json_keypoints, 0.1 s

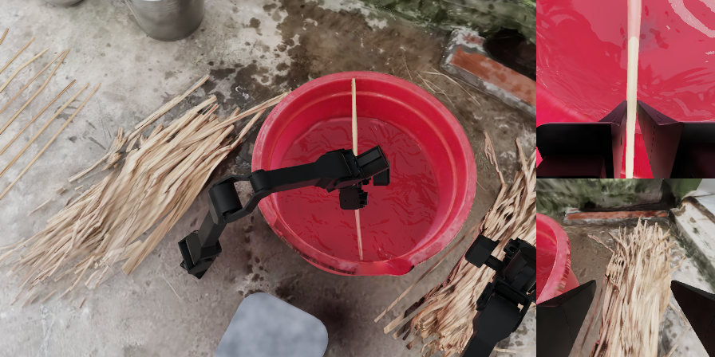R 355 -310 290, 77 0 -63, 0 -100 0, 86. L 397 98 128, 51 3 -86, -48 84 -25, 10. Camera -265 -92 1677, 31 21 -93, 57 -82 0
{"right": {"points": [262.6, -309.7, 366.1, 355.5, -256.6, 290.2, 355.1, -362.6, 289.7]}, "left": {"points": [336.5, 94.7, 231.6, 390.3, 110.6, 124.5, 404.6, 85.3, 132.1]}}

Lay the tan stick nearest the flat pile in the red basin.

{"right": {"points": [262.5, -309.7, 366.0, 355.5, -256.6, 290.2, 355.2, -362.6, 289.8]}, "left": {"points": [334.8, 94.4, 226.6, 388.8, 109.4, 119.5, 402.4, 85.1, 126.8]}}
